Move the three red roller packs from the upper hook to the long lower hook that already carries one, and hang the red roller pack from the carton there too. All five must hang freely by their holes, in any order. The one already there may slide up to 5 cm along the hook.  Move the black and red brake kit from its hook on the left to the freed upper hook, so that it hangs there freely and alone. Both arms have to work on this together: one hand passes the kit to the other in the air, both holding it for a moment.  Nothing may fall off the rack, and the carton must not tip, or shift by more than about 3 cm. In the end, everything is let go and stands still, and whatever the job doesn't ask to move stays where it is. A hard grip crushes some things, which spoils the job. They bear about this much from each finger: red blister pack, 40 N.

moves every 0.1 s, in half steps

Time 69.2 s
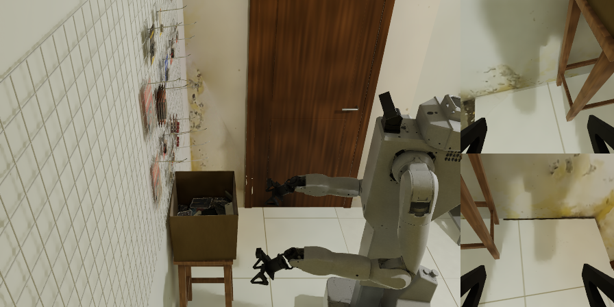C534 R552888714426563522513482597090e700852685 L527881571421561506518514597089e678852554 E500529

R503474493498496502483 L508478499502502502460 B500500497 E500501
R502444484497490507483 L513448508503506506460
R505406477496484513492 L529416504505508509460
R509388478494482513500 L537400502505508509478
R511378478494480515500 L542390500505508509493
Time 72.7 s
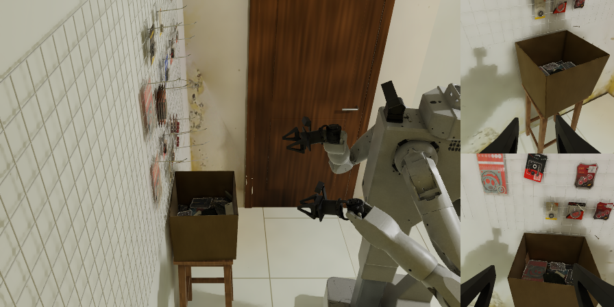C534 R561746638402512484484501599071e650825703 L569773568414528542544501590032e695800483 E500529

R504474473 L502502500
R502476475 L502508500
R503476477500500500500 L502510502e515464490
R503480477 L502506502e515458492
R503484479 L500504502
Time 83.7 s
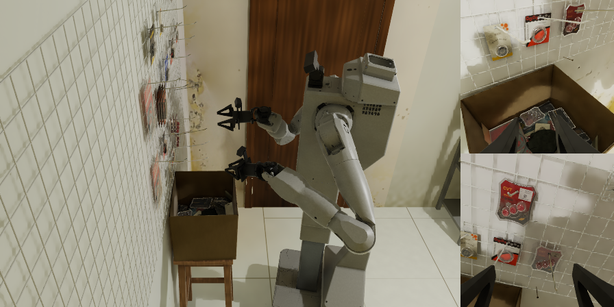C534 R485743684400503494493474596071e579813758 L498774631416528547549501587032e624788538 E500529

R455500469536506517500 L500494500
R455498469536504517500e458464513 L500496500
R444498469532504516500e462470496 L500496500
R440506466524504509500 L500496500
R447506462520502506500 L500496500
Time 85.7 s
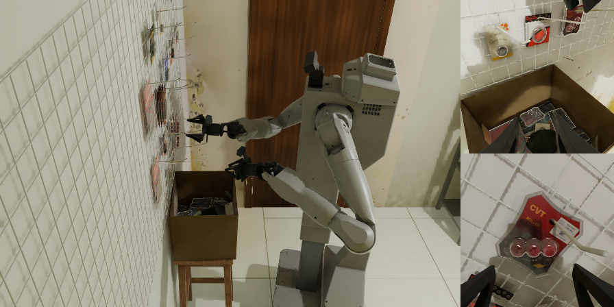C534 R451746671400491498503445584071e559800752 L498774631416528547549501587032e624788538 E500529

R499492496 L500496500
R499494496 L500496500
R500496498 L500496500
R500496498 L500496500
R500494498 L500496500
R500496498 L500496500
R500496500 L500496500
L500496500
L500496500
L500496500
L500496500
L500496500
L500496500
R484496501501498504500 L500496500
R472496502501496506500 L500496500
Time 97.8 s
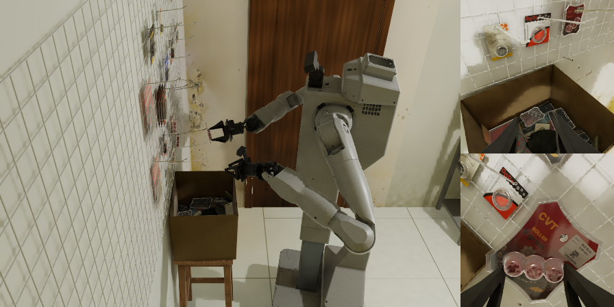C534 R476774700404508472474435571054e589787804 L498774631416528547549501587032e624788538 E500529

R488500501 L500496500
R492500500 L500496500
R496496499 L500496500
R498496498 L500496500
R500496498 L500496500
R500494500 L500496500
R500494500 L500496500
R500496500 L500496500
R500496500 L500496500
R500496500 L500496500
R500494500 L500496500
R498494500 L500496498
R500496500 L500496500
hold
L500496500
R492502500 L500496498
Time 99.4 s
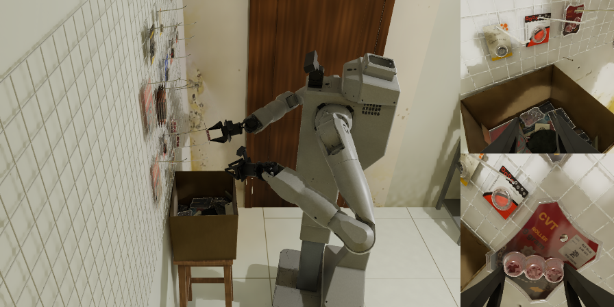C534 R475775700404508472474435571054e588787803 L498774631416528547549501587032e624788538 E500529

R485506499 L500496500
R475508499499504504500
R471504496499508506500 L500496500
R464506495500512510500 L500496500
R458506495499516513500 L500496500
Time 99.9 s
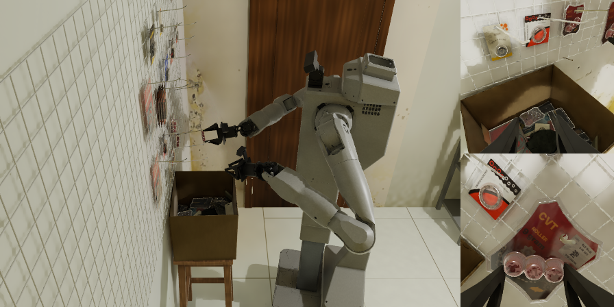C534 R467776700402503478482433572054e584790799 L498774631416528547549501587032e624788538 E500529

R456510493499516513500 L500496500
R456514493499516513500 L500496500
R456510495498512509500 L500496500
R456510493499506504500 L500496500
R474504495 L500496500
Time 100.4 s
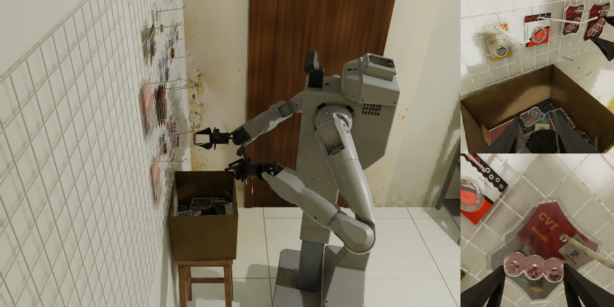C534 R457779699401494488495433574054e579795789 L498774631416528547549501587032e624788538 E500529

R475506499 L500496500
R471506500 L500496500
R469504500 L500496500
R483500497 L500496500
R487500499 L500496500
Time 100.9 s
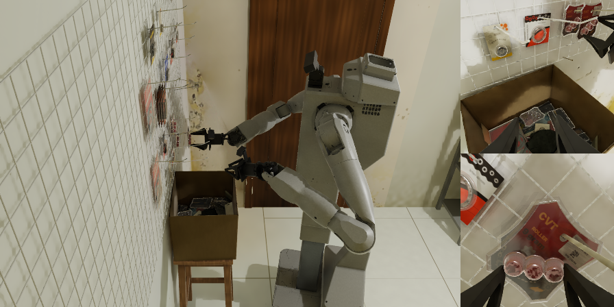C534 R451780700401494489495433574054e576795787 L498774631416528547549501587032e624788538 E500529

R485502499 L500496500
R484500499 L500496500
R484500499 L500496500
R485500499e498504488 L500496500
R485500499e498504488 L500496500
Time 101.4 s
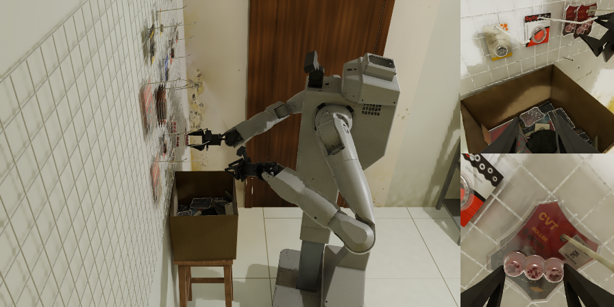C534 R447781699401495488495433574054e574795786 L498774631416528547549501587032e624788538 E500529

R491502498 L500496500
L500496500
L500496500
R502498498 L500496500
R502498498 L500496500
hold
L500496500
L500496500
L500496500
L500496500
L500496500
L500496500
L500496500
R500496500500500498519 L500496500
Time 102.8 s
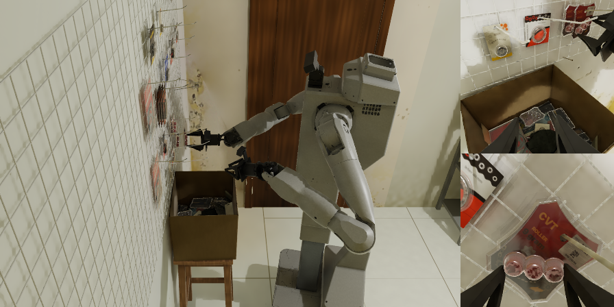C534 R447781699401495488495433574057e574795785 L498774631416528547549501587032e624788538 E500529

R500496500500500498519 L500496500
R502496500500500500512 L500494500
R500496500 L500496500
R500494500
R500494500 L500496500
R500494500 L500496500
R523494501 L500496500
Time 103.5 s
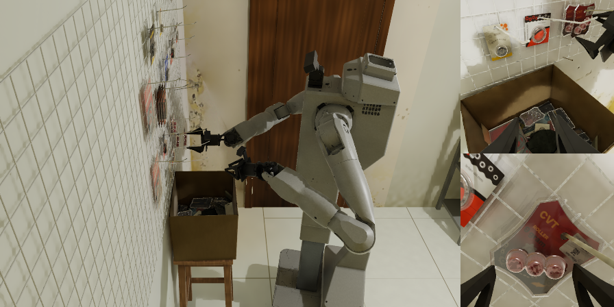C534 R447782699401495488495433574071e575796785 L498774631416528547549501587032e624788538 E500529

R545492501 L500496500
R567492498 L500496500
R573498507 L500496500
R571500508 L500496500
R571496506 L500496500
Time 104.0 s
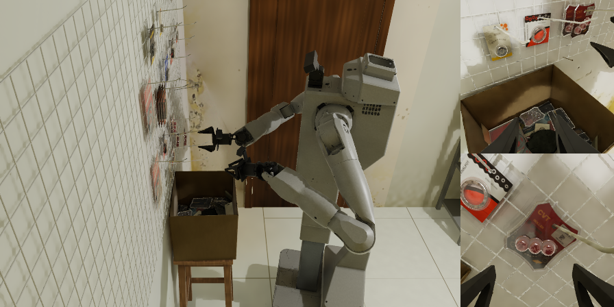C534 R463780698401495488495433574071e583798789 L498774631416528547549501587032e624788538 E500529

R572494503 L500496500
R576494502e552514516 L500496500
R570468483496502501500e537524492 L500496500
R564446464492504500500 L500496500
R537416445488504502500 L500496500
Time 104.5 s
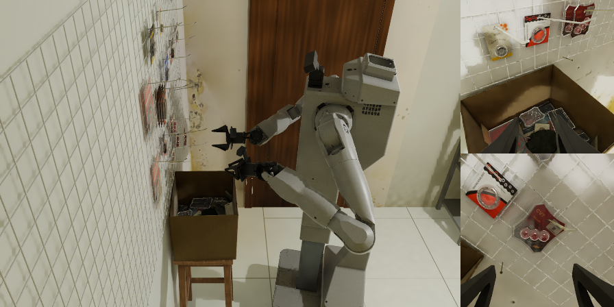C534 R479774695400495491496435576071e590802788 L498774631416528547549501587032e623788538 E500529

R515394436487502505500 L500496500
R502390434487502505500 L500496500
R500392434486504503500e445530393 L500496500
R480400433488504502500e440524382 L500496500
R462406428486504503500e415492397 L500496500
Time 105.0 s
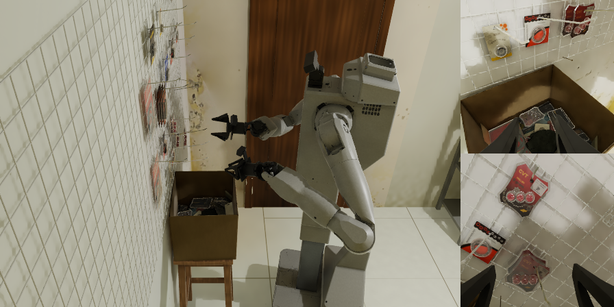C534 R478751683400492497502443582071e577807770 L498774631416528547549501587032e623788538 E500529

R442436437490502502500e420476421 L500496500
R427454454
R428468477 L500496500
R428486487 L500496500
R434492485e471482469 L500496500
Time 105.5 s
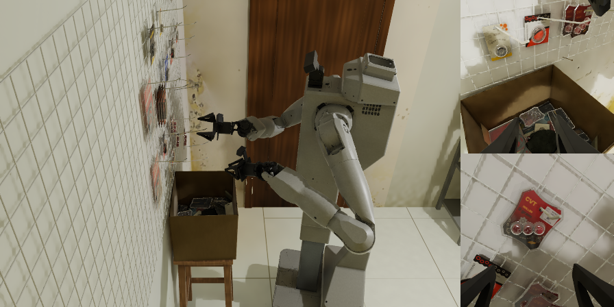C534 R461746673400491497502444583071e563802758 L498774631416528547549501587032e623788538 E500529

R444492485e477486470 L500496500
R457492489 L500496500
R474492493 L500496500
R479488496 L500496500
R477492497 L500496500
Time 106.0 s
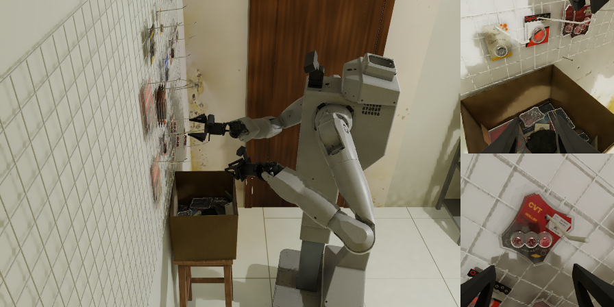C534 R453746672400491497503445583071e560801754 L498774631416528547549501587032e623788538 E500529

R477492497 L500496500
R481490498 L500496500
R483492497 L500496500
R485492497 L500496500
R485492497 L500496500
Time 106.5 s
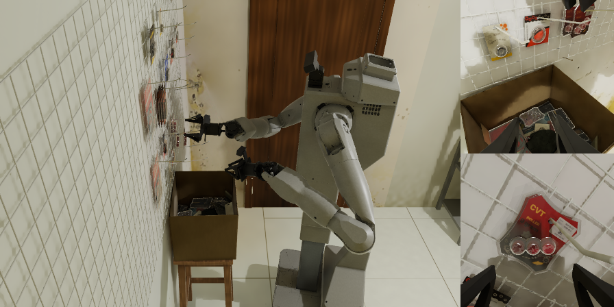C534 R449746672400491497503445583071e558799753 L498774631416528547549501587032e623788538 E500529

R485490497
R489492498 L500496500
R496492499 L500496500
R500492500 L500496500
R500492500 L500496500
R500494498 L500496500
R500494500 L500496500
R500494500 L500496500
R500494500
R500496500 L500496500
R500496500 L500496500
L500496500
R500496500 L500496500
L500496500
R500496500 L500496500
L500496500
L500496500
R500496500 L500496500
R484496499498498502500 L500496500
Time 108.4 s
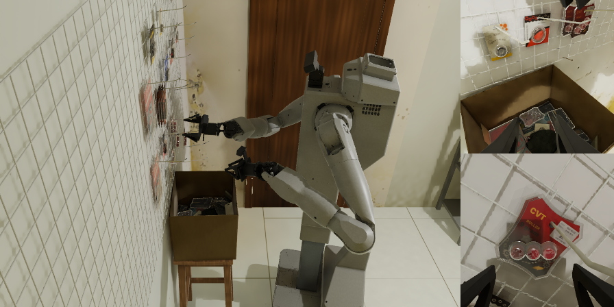C534 R447745671400491497502445584071e557798752 L498774631416528547549501587032e623788538 E500529

R471496500498494502500
R470496502 L500496500
R476494503501498504500 L500496500
R482494500 L500496500
R482498502 L500496500
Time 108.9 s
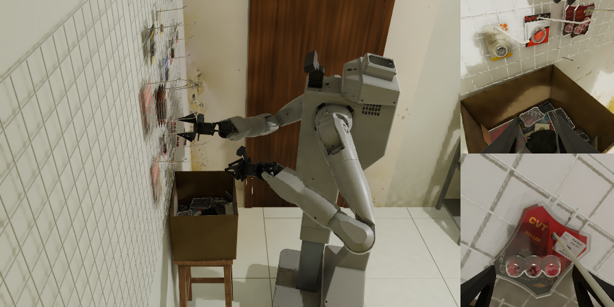C534 R441745671401488494501446584071e555796753 L498774631416528547549501587032e623788538 E500529

R488498501 L500496500
R488496501e491482508
R488496501500498500500e490480510 L500496500
R484492501
R487494507 L500496500
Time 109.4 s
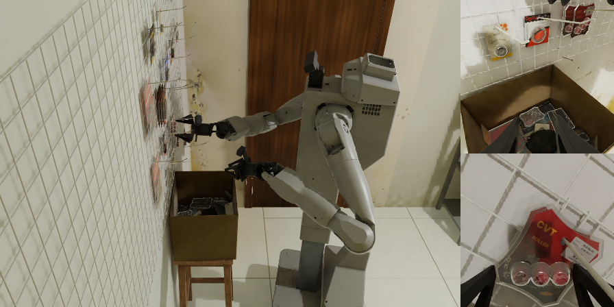C534 R438745669401489492499446584071e553793753 L498774631416528547549501587032e623788538 E500529

R493496508500502500495 L500496500
R498496502500500500495
R500496502500500500490 L500496500
R500498502500500500490 L500496500
R498498502500502500490 L500496500
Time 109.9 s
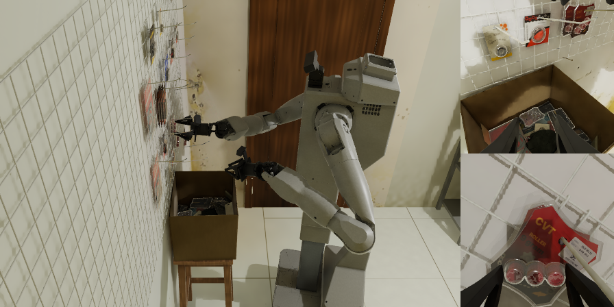C534 R437745670401489492500446584056e552793753 L498774631416528547549501587032e623788538 E500529

R498498502500502500490 L500496500
R500496500500500500490 L500496500
R500496502500500500490 L500496500
R500494502500500502495 L500496500
R500496502500500500495 L500496500
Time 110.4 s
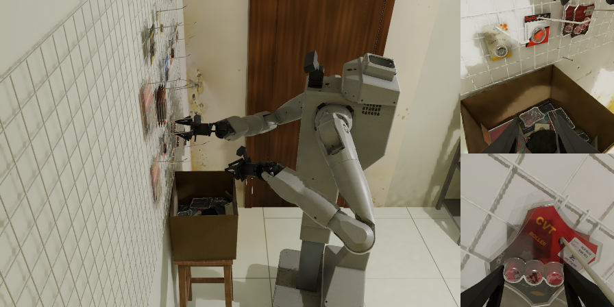C534 R437745670401489492500446584054e553793754 L498774631416528547549501587032e623788538 E500529

R500496500500500500495 L500496500
R500496500500500500505 L500496500
L500496500
L500496500
L500496500
L500496500
L500496500
L500496500
L500496500
hold
L500496500
L500496500
L500496500
L500496500
L500496500
R515494501
R529490502 L500496500
R547488502 L500496500
R560494502 L500496500
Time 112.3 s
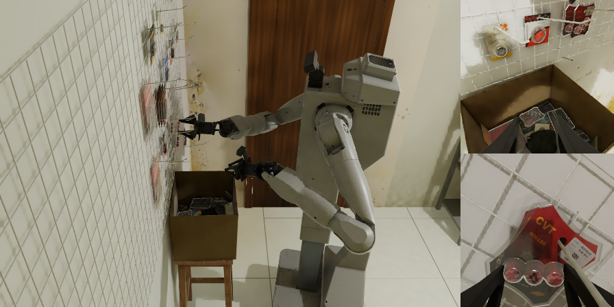C534 R444744670401489492499446584054e554795755 L498774631416528547549501587032e623788538 E500529

R564494503 L500496500
R564494503 L500496500
R560494502
R560494502 L500496500
R547492502
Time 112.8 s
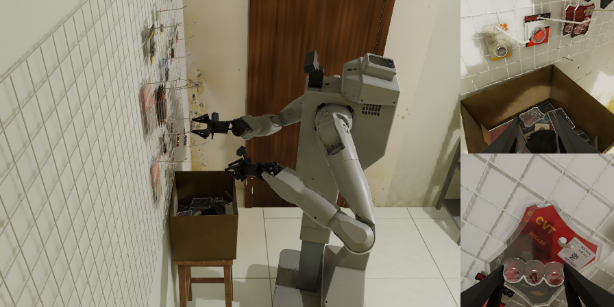C534 R458743670401489492499446584054e560799758 L498774631416528547549501587032e623788538 E500529

R537488502 L500496500
R535486501 L500496500
R535486501 L500496500
R551496510502498498500 L500496500
R565508515505494495500 L500496500
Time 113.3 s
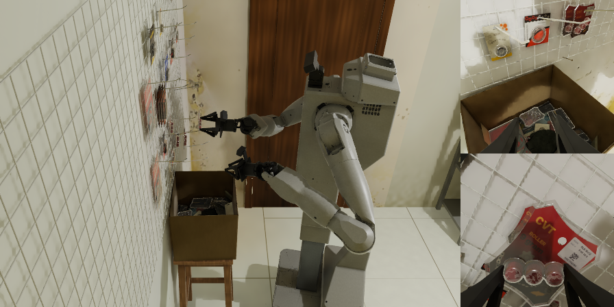C534 R469741671401489491498445584054e564802760 L498774631416528547549501587032e623788538 E500529

R550510514503494495500
R532526526505494493500 L500496500
R525542540506492491500 L500496500
R529550551506492491500
R519534541505498495500
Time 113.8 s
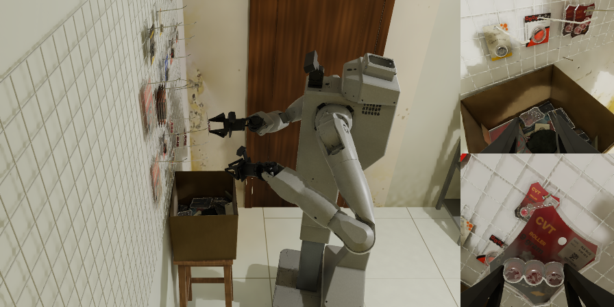C534 R477749680401496485490442581054e573802774 L498774631416528547549501587032e624788538 E500529

R518534537505496495500 L500496500
R526536535505490493500 L500496500
R531544549506490491500e547464588 L500496500
R515532544505498495500e531464569 L500496500
R515530540507496494500 L500496500
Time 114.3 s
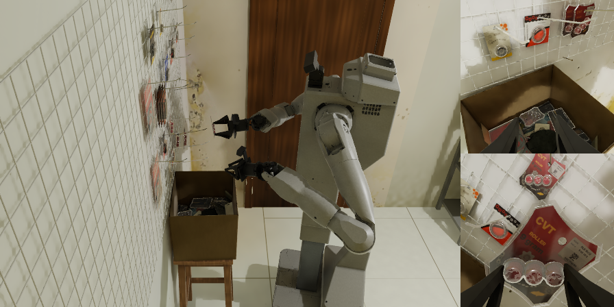C534 R482759689402503480482440578054e583797790 L498774631416528547549501587032e623788538 E500529

R522530538505492495500 L500496500
R528536545507490492500
R514528538505498495500 L500496500
R497528523503498497500 L500496500
R488526509e504476520 L500496500
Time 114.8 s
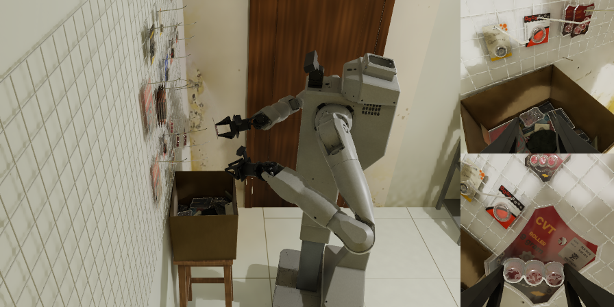C534 R485766696404507474476438575054e590792800 L498774631416528547549501587032e623788538 E500529

R484524512502496498500e500474520 L500496500
R485514515
R482494512 L500496500
R484498503 L500496500
R485502499
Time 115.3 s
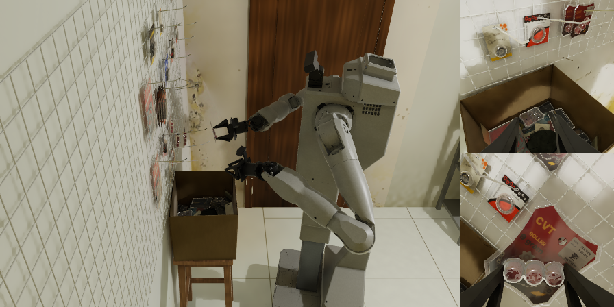C534 R481771699404509474474438574054e590789803 L498774631416528547549501587032e623788538 E500529

R485504499 L500496500
R487502499e488486502 L500496500
R487500497e486484501 L500496500
R485498499 L500496500
R490494500 L500496500
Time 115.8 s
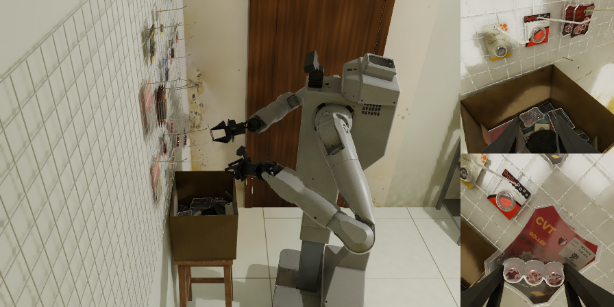C534 R478774699404510473473438574054e589788803 L498774631416528547549501587032e623788538 E500529

R498494498 L500496500
R499494496 L500496500
R499494496 L500496500
R501494496 L500496500
R501492496 L500496500
R499494496 L500496500
R500494498 L500496500
R500494498 L500496500
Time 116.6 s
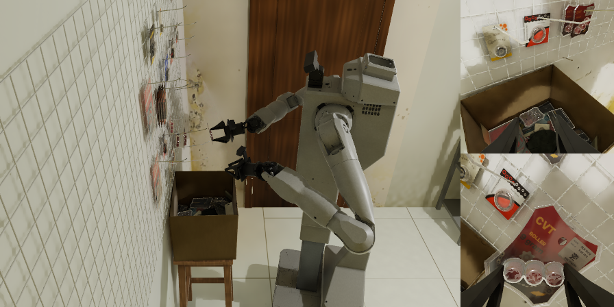C534 R478773699404509474474438574054e588788803 L498774631416528547549501587032e623788538 E500529

R500496500 L500496500
L500496500
R500496500 L500496500
hold
L500496500
R500496500
L500496500
R500496500 L500496500
R498492498 L500496500
R496488499
R498488498 L500496500
R498492500 L500496500
R498496500 L500496500
hold
L500496500
hold
R500496500
R500496500
R500496500
R500496500
R500496500
R500496500
R500496500
R497498503
R493498504
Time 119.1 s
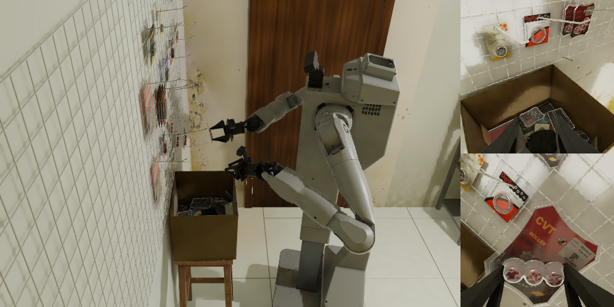C534 R477772699404509473474438574054e587788803 L498774631416528547549501587032e623788538 E500529

R491500504 L500496500
R489500504
R488500502
R488500502
R494498499 L500496500
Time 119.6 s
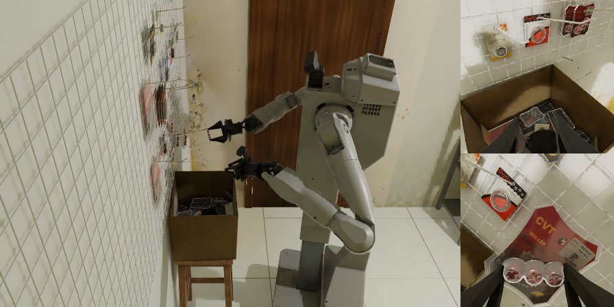C534 R475773700404509474474438574054e587788802 L498774631416528547550501587032e623788538 E500529

R498496498 L500496500
R500496498 L500496500
R500496500
R502496500
R502496500 L500496500
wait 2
R500496500 L500496500
L500496500
R500496500 L500496500
R500496500 L500496500
L500496500
R492500500
R485506499 L500496500
R475506499500504502500 L500496500
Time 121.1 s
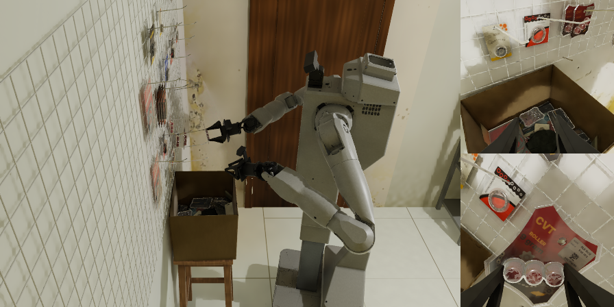C534 R472774700404509474474437574054e586788801 L498774631416528547550501587032e623788538 E500529

R471504498499508506500 L500496500
R464504495498514511500 L500496500
R458506495497518513500 L500496500
R456508493497520513500 L500496500
R456508493497518513500 L500496500
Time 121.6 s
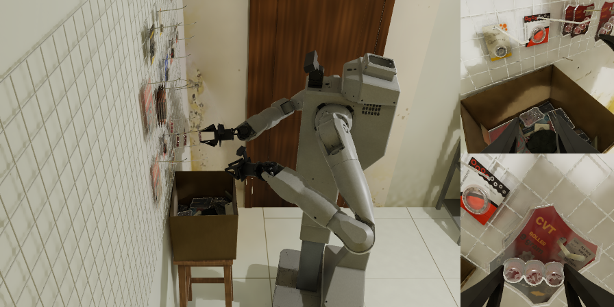C534 R463776699401498487491436577054e581793793 L498774631416528547550501587032e623788538 E500529

R474504493498510509500
R478504494499504504500 L500496500
R478502494498502502500 L500496500
R473504500500504502500 L500496500
R483500497e498510480 L500496500
